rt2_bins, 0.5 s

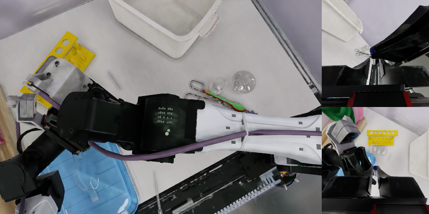R 319 92 275, 70 41 -59, 51 -86 0, 11. L 290 80 243, 26 -96 13, -60 -6 80, 33. Camera 156 9 757, 18 -10 -98, -47 -88 1

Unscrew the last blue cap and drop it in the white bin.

0 128 129 127 128 128 129 255 129 128 127 128 129 129 146
